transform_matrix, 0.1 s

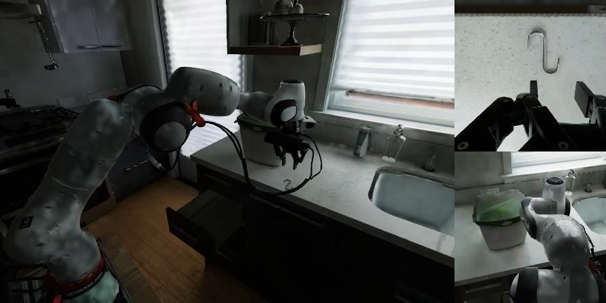R 753 -166 92, 14 0 -99, -13 99 -1, 45. Camera 23 -579 557, 61 66 -45, 73 -69 -2
matrix: -0.982 -0.128 0.138 0.753 -0.129 0.992 0.003 -0.166 -0.137 -0.015 -0.990 0.092; gripper: 0.045

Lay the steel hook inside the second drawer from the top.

matrix: -0.984 -0.146 0.102 0.758 -0.145 0.989 0.015 -0.163 -0.103 0.000 -0.995 0.089
